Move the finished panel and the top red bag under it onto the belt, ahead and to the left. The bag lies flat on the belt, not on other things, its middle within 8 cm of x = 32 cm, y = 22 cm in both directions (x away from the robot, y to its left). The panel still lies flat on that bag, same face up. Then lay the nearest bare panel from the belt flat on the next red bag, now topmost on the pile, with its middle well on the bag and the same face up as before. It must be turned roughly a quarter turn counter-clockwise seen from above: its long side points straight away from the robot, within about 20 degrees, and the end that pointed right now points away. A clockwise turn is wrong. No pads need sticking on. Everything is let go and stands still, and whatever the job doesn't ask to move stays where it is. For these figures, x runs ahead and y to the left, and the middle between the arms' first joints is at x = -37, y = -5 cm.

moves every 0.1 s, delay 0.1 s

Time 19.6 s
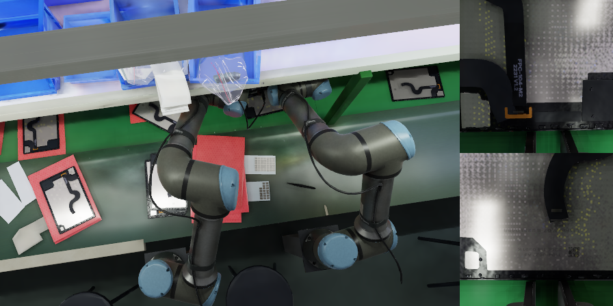C577 R578859399501600498475502597021 L515858383500600498525498403023

hold
hold
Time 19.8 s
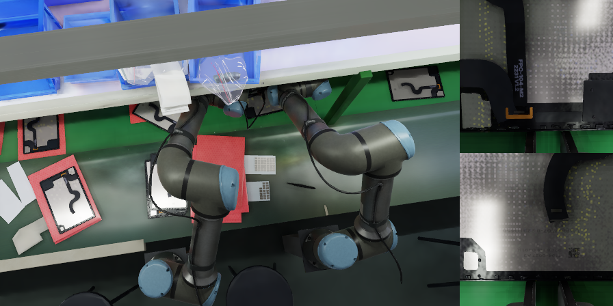C577 R578859399501600498475502597021 L515858383500600498525498403023

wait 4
R499500499
hold
R498500499 L501500500
R498500499 L501499500
R497499499 L501498500
R497498498 L502497500
R497496498 L502495500
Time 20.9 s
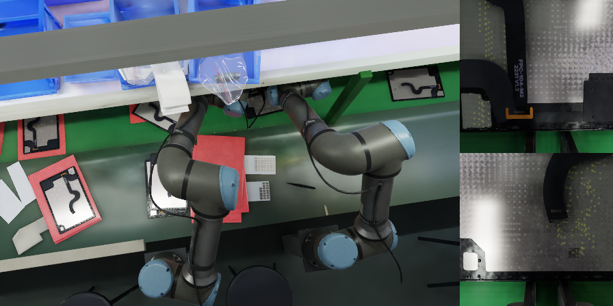C577 R578859399501600498475502597021 L515858383500600498525498403023

R496495499 L503494501
R496493500 L503492501
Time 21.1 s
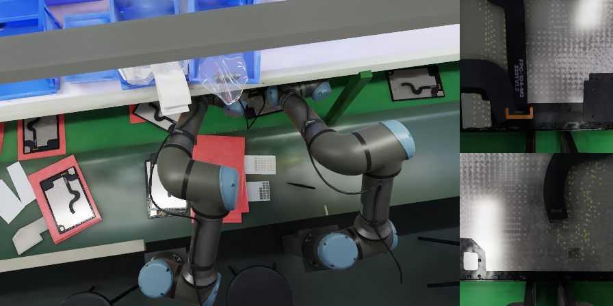C577 R578859399502600498475502597021 L515858383500600497525497403023

R496491501 L503490502
R497491500 L503490501
